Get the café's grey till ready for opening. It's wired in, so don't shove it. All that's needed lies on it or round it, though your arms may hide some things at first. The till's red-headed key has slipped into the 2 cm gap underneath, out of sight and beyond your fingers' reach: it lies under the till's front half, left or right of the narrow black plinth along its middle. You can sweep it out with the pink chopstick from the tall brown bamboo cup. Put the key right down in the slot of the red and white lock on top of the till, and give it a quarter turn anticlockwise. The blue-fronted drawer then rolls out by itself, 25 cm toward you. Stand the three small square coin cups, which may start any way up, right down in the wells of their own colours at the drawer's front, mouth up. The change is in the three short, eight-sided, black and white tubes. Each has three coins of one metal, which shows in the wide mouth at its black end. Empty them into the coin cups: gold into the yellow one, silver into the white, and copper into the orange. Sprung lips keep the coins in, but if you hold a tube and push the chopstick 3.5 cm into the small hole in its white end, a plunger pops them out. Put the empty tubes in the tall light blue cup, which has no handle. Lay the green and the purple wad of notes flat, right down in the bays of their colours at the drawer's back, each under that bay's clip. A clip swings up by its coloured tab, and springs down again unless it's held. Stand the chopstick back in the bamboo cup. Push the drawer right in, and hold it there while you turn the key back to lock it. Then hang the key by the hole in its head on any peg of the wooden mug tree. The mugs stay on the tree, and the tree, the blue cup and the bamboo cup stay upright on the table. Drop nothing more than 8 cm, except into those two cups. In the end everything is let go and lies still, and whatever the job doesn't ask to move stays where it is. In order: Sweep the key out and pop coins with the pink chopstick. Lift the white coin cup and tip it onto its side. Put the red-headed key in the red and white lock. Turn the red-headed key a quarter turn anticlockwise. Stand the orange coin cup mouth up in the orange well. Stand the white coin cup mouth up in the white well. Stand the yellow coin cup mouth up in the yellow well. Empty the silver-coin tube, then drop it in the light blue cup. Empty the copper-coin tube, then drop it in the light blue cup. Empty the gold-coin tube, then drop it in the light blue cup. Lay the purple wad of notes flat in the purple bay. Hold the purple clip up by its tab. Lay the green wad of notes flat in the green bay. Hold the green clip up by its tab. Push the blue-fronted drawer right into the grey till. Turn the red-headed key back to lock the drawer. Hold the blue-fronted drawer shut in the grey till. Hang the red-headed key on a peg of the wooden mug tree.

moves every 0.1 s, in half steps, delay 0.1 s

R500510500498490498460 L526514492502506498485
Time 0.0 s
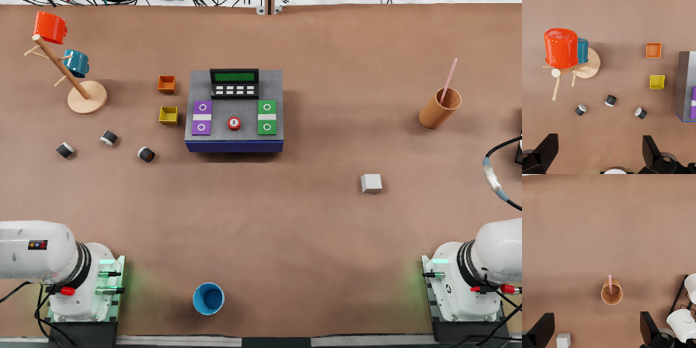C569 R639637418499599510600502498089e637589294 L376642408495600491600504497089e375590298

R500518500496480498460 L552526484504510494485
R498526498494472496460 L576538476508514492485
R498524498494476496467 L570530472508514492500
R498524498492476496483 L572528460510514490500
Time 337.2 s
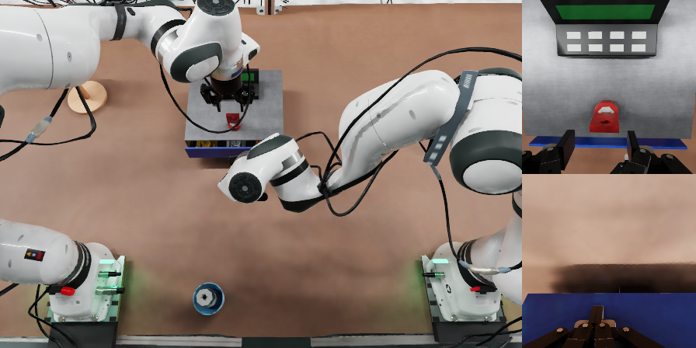C569 R491743358501583556400501500000e586616313 L477711379499600500600501500059e393596310

R500500512 L506536502
R498500512 L508538504
R496500512 L512540504
R494500510 L516534504
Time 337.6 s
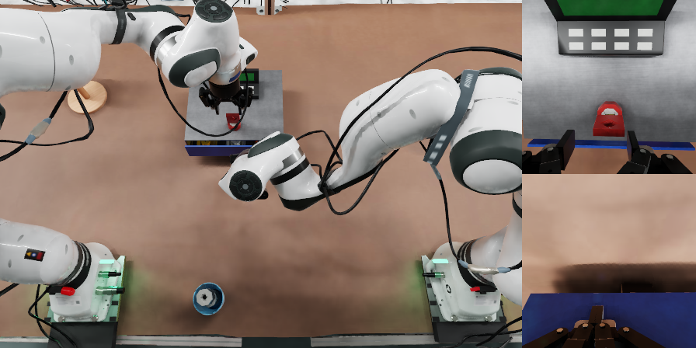C569 R492743360501582557400501500000e586616313 L476714378499600500600501500059e393596310

R494500510 L518534504
R492500510 L520534504
R492500512 L520536504
R492500512 L520538504
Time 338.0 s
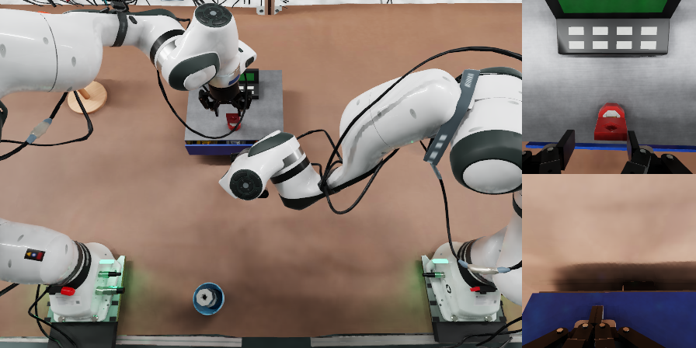C569 R492743360502582557400501501000e587616313 L475717378499600501600501500059e393597311

R490502514 L520540504
R490502512 L518540500
R490502510 L516538498
R488502508 L516538498
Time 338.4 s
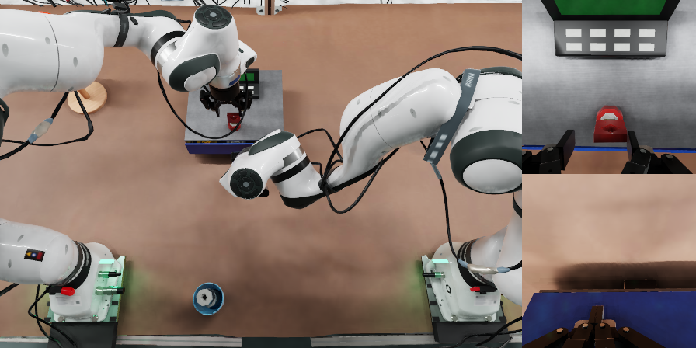C569 R492742361502582557400502501000e587616313 L476717379500600501600500500059e393597311

R488502506 L516538498
R488502506 L516538498
R488502506 L516538498
R488502506 L516538498
R488504504 L516538498
R490506500 L516538498
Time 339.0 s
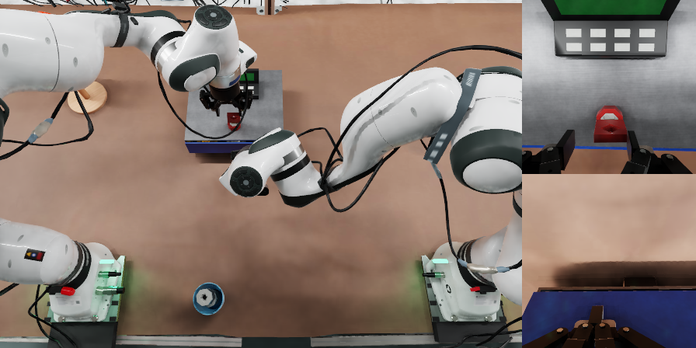C569 R492742362502582557400501501000e587616313 L476717379500600501600500500059e393597311

R492508498 L516538498
R494508496 L516538498
R494508496 L516538498
R496508496 L516538498
